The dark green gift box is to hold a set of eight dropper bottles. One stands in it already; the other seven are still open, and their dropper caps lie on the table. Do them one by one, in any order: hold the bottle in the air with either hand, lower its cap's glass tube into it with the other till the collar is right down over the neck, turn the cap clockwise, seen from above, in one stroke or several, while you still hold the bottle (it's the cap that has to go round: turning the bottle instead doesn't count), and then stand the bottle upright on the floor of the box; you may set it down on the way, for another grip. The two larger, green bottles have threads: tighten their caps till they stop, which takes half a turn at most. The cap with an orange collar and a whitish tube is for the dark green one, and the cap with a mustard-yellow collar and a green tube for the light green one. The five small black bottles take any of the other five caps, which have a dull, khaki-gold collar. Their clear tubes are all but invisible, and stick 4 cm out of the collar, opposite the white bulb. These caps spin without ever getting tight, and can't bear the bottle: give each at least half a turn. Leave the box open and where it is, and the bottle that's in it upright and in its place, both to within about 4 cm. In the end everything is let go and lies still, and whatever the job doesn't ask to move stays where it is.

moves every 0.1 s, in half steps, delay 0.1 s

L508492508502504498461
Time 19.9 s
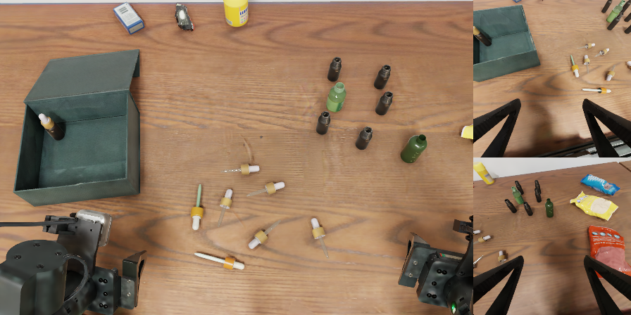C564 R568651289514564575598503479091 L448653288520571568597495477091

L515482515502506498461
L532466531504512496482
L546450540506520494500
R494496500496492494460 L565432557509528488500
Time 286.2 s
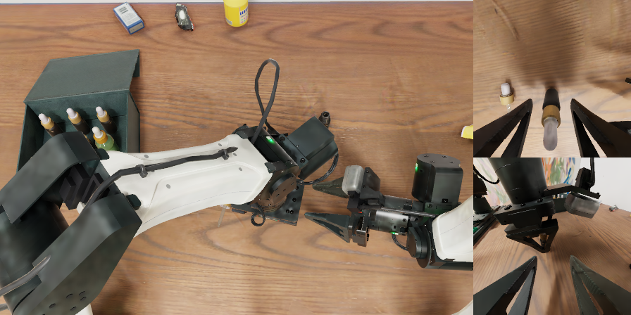C564 R523666311408526529531502595049 L506674311504599517597500476056

L500506500
L500506500
L500506500
L500504500
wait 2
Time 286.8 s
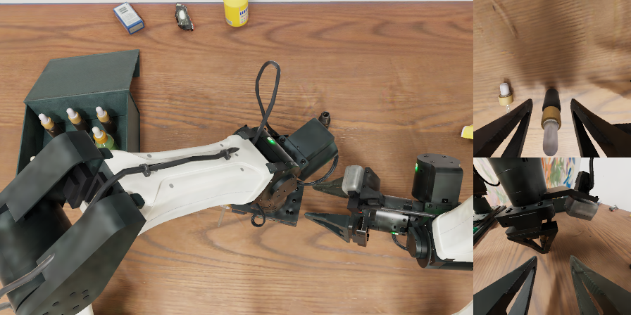C564 R523666311408526529531502595049 L506674311504599516597501476056

hold
L500498500500500500460
L500498500500500500460
L502498500500500500476
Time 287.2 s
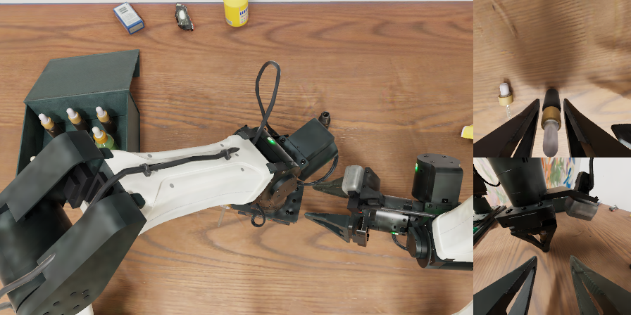C564 R523666311408526529531502595049 L506674311503599516597501476022

L500498500500500500489
L500498500500500500489
L500498500500500500489
R502500506500502500500 L502486500
R507500512500506500500 L502472500
R509500522500510500500 L498446504
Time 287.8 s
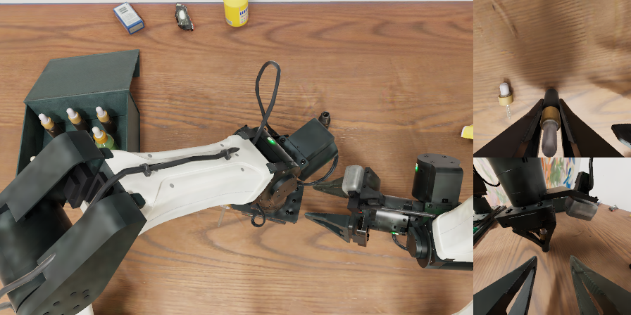C564 R523666311408526530531501595049 L505674310502599515597502476022

R513502527498512500500 L499420512504498496490
R518508535492516500500 L473402529508496490490
R522510545492520500500 L448390543509492488490
R527510559494524500500 L418390550509490488490
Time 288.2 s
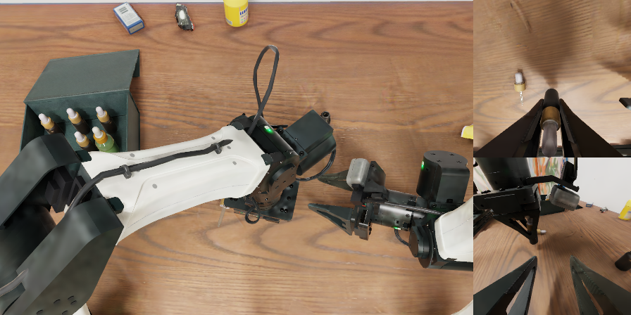C564 R525665316411525537538499593049 L499665311499599513598504479022

R531508571494528502500 L406398551508492490490
R536510578492534502500 L402402549508496490490
R538512582490536502500 L402406545508498492490
R540512584488538503500 L400412547508500492490
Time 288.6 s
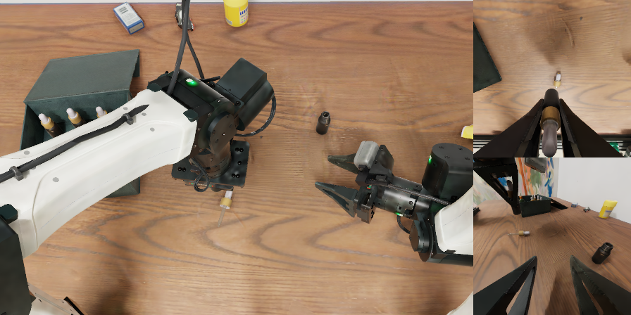C564 R530665326417525550551498586049 L480653318498599513599504489022

R544512588490538502500 L396420547510500492490
R542512584492536502500 L390440547508500492490
R540514578492536502500 L386456548508500492490
R529520567494530502500 L382466546508500494490
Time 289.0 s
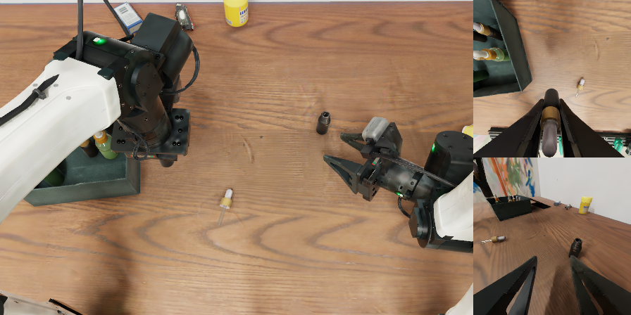C564 R536665338426525563565500576049 L459646326498599513600503497022

R523526559494526502500 L382470546508500494490
R510532544494516502500 L382472546508502496490
R504532532496510500500 L382476548508502496490
R495528522498506500500 L382486546504502496490
